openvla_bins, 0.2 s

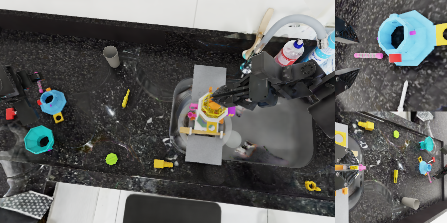R 141 -38 711, -70 14 70, 13 -94 31, 7. L -488 -113 902, -20 -17 96, -92 37 -12, 47. Camera 884, 0 -31 -95

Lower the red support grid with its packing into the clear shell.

128 129 132 128 128 128 0 128 128 128 128 128 128 113
